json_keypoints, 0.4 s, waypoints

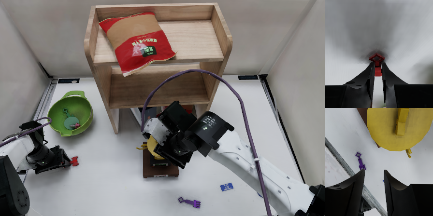R 234 -46 204, 15 32 -93, 90 -43 0, 32. L 282 386 14, 0 -1 -100, 94 35 0, 11. Camera 0 11 831, 56 -2 -83, -1 -100 2
{"right": {"points": [215.4, -84.4, 316.0, 210.7, -34.8, 203.8, 257.3, -57.3, 203.8]}, "left": {"points": [281.5, 387.1, 133.8, 296.4, 391.6, 13.9, 267.3, 380.7, 13.8]}}

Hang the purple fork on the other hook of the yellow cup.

{"right": {"points": [139.4, -96.6, 190.9, 115.1, -86.9, 70.8, 165.9, -99.9, 71.0]}, "left": {"points": [281.7, 387.2, 133.9, 291.2, 389.7, 13.9, 272.5, 382.6, 13.9]}}
